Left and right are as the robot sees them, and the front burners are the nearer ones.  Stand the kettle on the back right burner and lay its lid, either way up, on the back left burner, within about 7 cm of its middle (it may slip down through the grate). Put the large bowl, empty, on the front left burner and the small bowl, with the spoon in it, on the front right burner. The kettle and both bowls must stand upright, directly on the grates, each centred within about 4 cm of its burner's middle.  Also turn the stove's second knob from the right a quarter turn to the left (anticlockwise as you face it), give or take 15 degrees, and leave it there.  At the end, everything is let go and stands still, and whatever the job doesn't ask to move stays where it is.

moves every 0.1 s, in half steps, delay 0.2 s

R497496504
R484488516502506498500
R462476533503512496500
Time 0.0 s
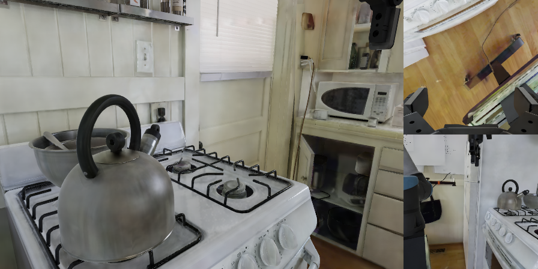C514 R557495324498600500594502533085

R435462553507518493500
R403452574511526490500
R369446590515532488500
R334448601518540487500
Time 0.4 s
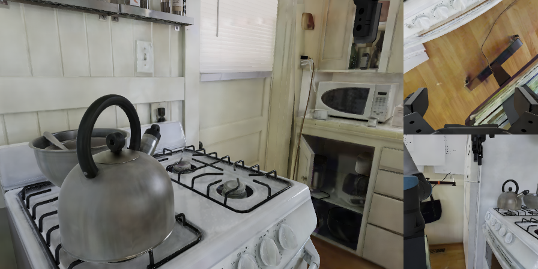C514 R555493327499600501595501530085

R300456606521544489500
R269472602525548491500
R314484575519538493500
R297500566524538495500
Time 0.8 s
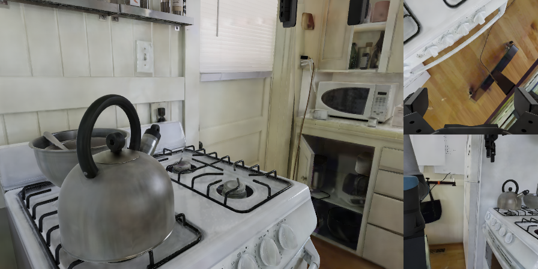C514 R535486340505600508599494514085

R281518554526538499500
R256534543528542500500
R302534529522534501500
R296546513523534503500
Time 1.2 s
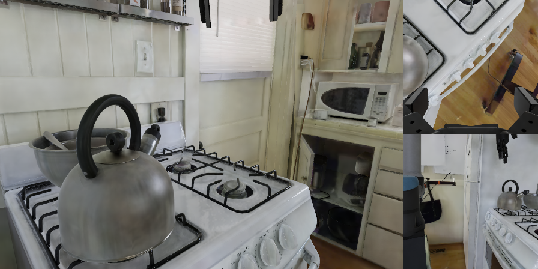C514 R510485349510598517599491496085

R298556499523532505500
R297566489525532507500
R306570480523530509500
R333568476521526507500
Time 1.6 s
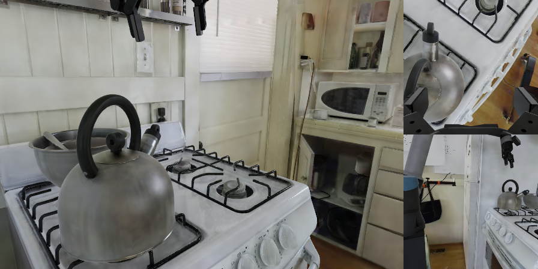C514 R485489352512596525598493480085

R376554476515520506500
R419538483511512505500
R454524488506506501500
R477516493
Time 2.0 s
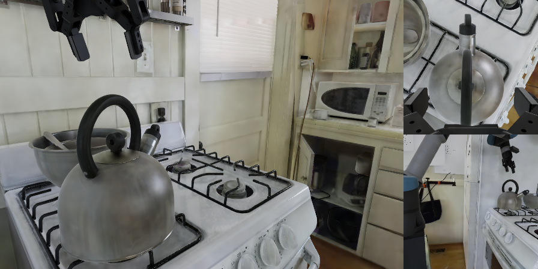C514 R465497349512594532595499469085

R487510496
R494508497
R498506498
R500504498
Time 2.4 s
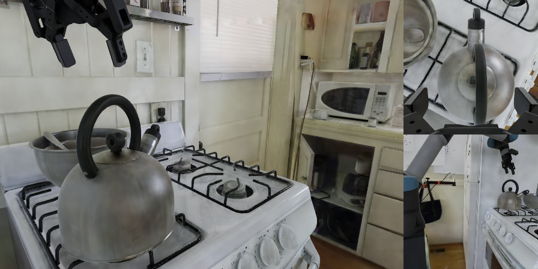C514 R460499348512593534594500467085

hold
hold
hold
hold
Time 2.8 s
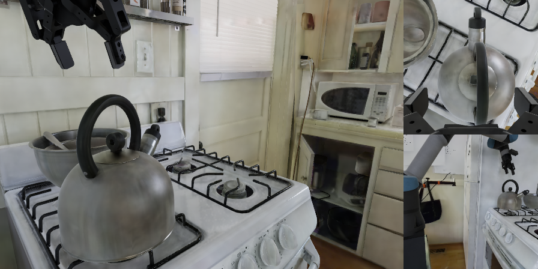C514 R460499348512593534594500467085

R506510501
R511520505
R515530506500500500494
R519534508500498502494
R521536509500498502491
R523536509
R522536511500498502490
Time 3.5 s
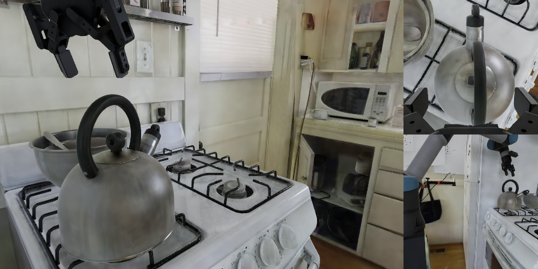C514 R461503349512593534595499468082

R520536511500500502491
R515528510500500502493
R512526511500500500484
R510524511500500500490
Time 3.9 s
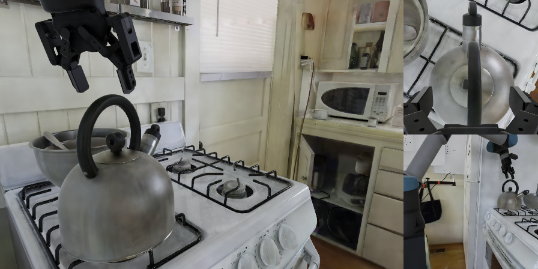C514 R464508350512593534595500468073

R508522511500500500490
R505516509500500500478
R505512507500500502487
R503506506500500502478
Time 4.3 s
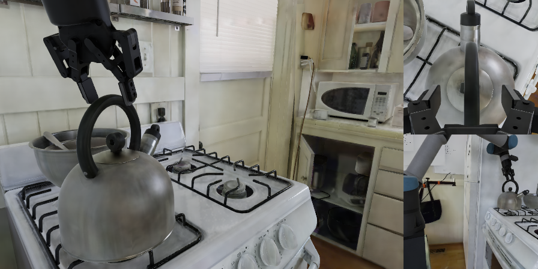C514 R465511351512593534595499468061

R503504504500500500478
R503500504500500500479
R502500502500500500480
R502500502500500500461
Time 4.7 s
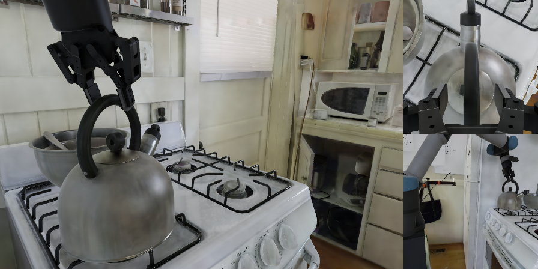C514 R465512351512593534595500468048

R502500502500500500462
R504488497500500500471
R505478495500500500473
R509470489500500500485
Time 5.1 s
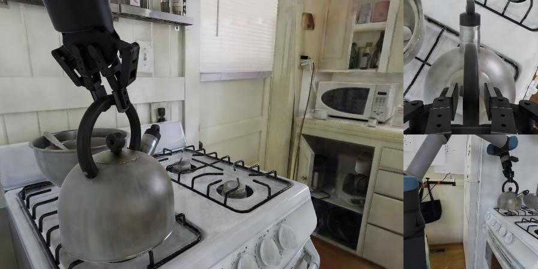C514 R465513351512593534595500468021

R512462484500500502485
R513458480500500502485
R513458476
R511466480
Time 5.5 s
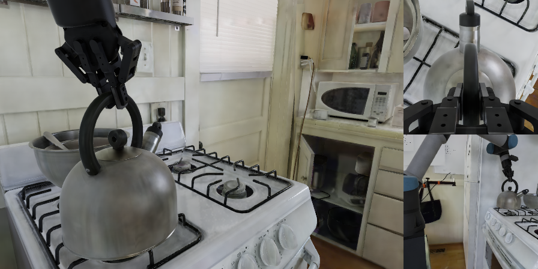C514 R466510351512593534595499468015

R506476485
R503484490
R501490492
R499492494
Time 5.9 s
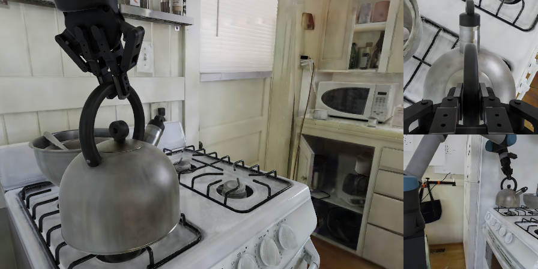C514 R468507349512593534595499468015

R499492496
R499494496
R500494498
R500496498
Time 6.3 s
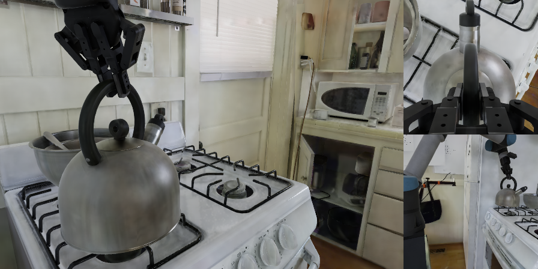C514 R468506348512593534595500468015

hold
hold
hold
hold
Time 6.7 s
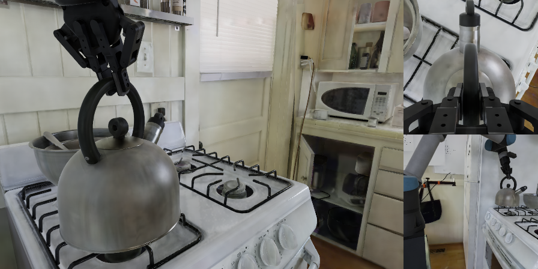C514 R468506348512593534595500468015

R505502524
R523504582498494500490
R554506658496488501490
R587506730494484501490
R580506701494486501490
R603506724496484501490
R612504715496484501490
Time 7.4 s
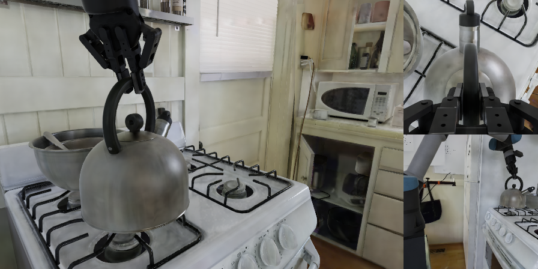C514 R473506363510594533596500472015

R604504688498484500490
R581502636498488500490
R554502586500492500490
R530502546
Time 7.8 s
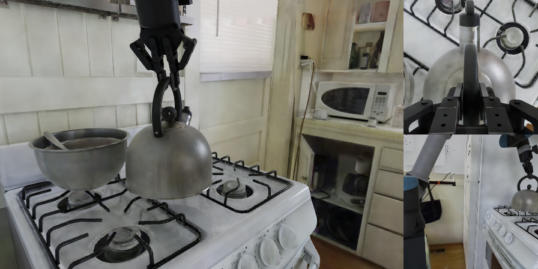C514 R485506388508594532598499478015

R515502522
R508502511
R505502505
R503502504
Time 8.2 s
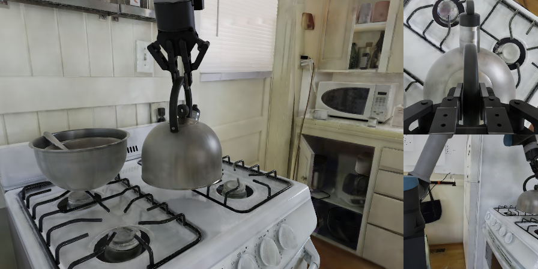C514 R490506395507594532598499481015

hold
hold
R495500509
R486498534500498500490
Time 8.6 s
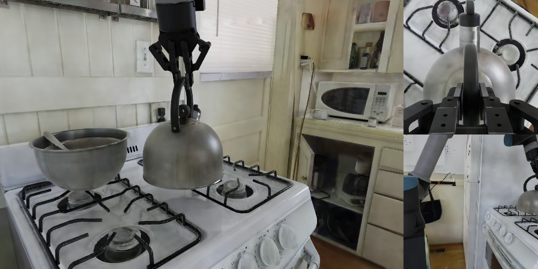C514 R490506396507594532598499481015

R476494574500494502490
R466492622500488502490
R460494665500484500490
R460496699502480500490
R465502721502478500490
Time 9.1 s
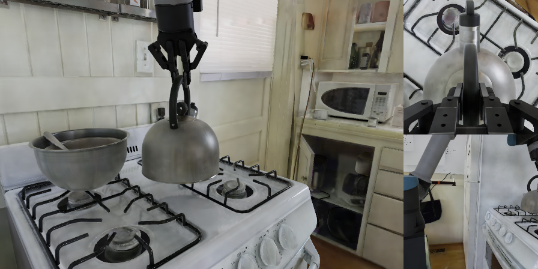C514 R488506404505594533599500483015

R476508729504478499490
R489516721504478499490
R501520704504480499490
R509522670504482499490
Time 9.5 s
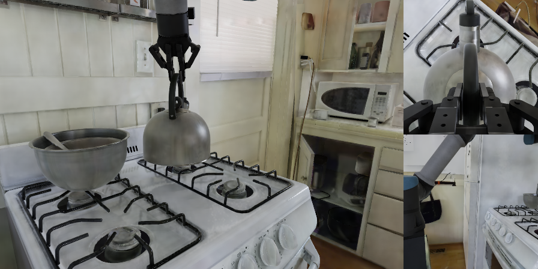C514 R484505429502594534600500492015

R509520628502486498490
R507516582502492498490
R504512548
R501510524
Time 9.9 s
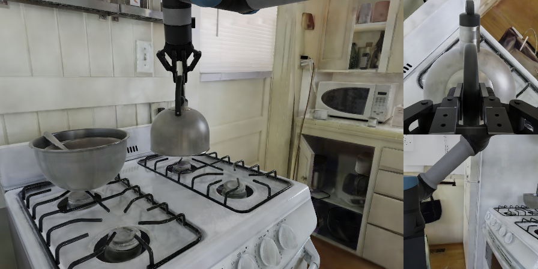C514 R484507450500593536600500500015

R500508512
R499506504
R498506502
R500506500
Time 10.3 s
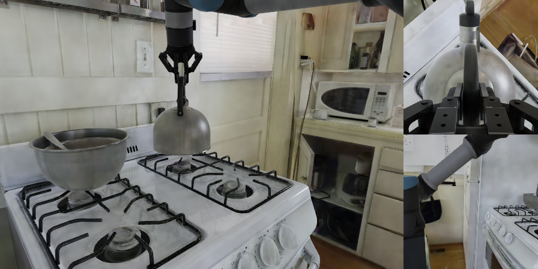C514 R485507455500593536600500501015

R500504500
hold
hold
R500508500
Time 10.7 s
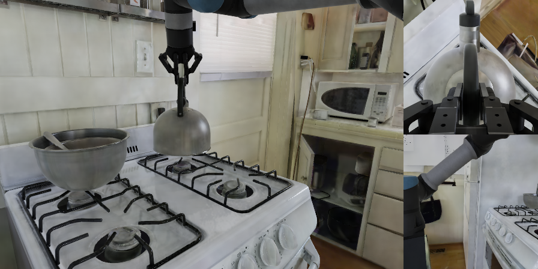C514 R485508455500593536600500501015

R500514500
R500520500
R500522500
R500520498
R500518498
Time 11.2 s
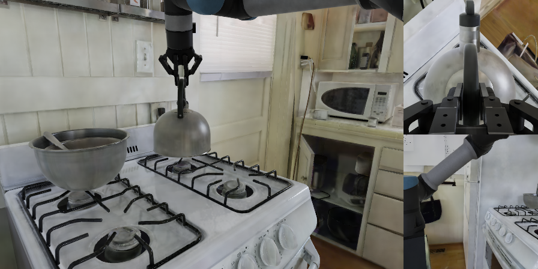C514 R485509455500593536600499501015

R500512498
R500506498
hold
hold
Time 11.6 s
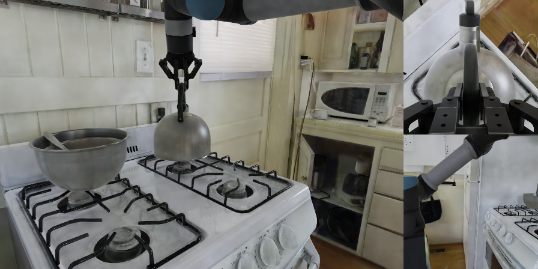C514 R485512455500593536600499501015

R500496498500500502514
R500496498500500502509
R500494498500500502509
R500494500500500500509
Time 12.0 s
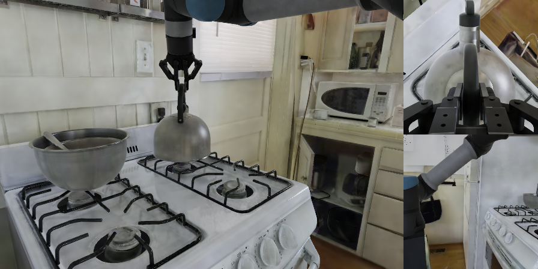C514 R485513455500593536600500501015

hold
hold
hold
R500504500
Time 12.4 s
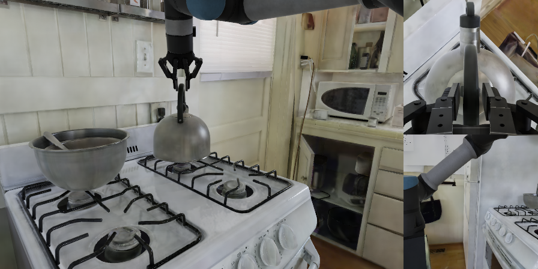C514 R484511455500593536600500501024

R500506500
R500508500
R500508500
R500508500
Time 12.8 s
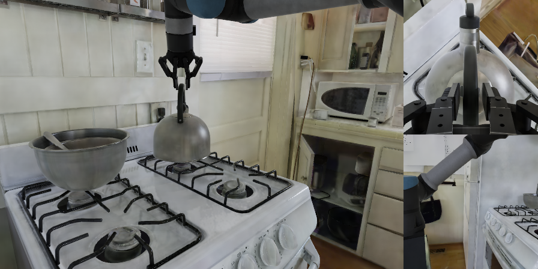C514 R485511455500593536600500501024

R499496496
R499484490
R500474486
R500462482
